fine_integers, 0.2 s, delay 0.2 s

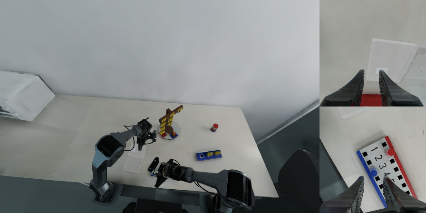R 116 7 72, 13 24 -96, 89 -46 1, 32. L 296 168 67, -5 21 -98, -100 -3 4, 26. Camera -56 18 917, 63 4 -78, 10 -100 2
11614,746,7190,-25472,-15585,-3606,3160,29586,16756,6695,-21576,20973,2796,2632

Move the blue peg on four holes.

11623,742,7190,-25474,-15580,-3605,3222,30107,17134,5331,-19908,21873,3108,2636
